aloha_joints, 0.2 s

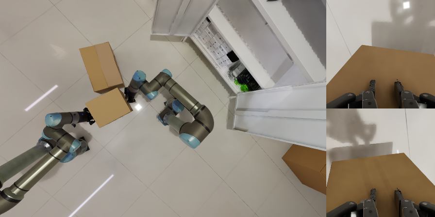R joints 111 -106 124 -103 -58 -71, 210 -98 227, -28 47 -84, -96 -9 27, 30. L joints 25 -116 139 -138 -113 11, 184 153 224, -18 -51 -84, 96 10 -26, 31. Camera 117 -159 1308, -8 -17 -98, -38 -91 18
[0.443, -2.019, 2.423, -2.414, -1.970, 0.194, 0.35, 1.939, -1.849, 2.172, -1.801, -1.009, -1.246, 0.34]

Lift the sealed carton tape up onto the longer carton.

[0.456, -2.025, 2.379, -2.368, -1.980, 0.217, 0.35, 1.941, -1.866, 2.146, -1.775, -1.001, -1.225, 0.34]
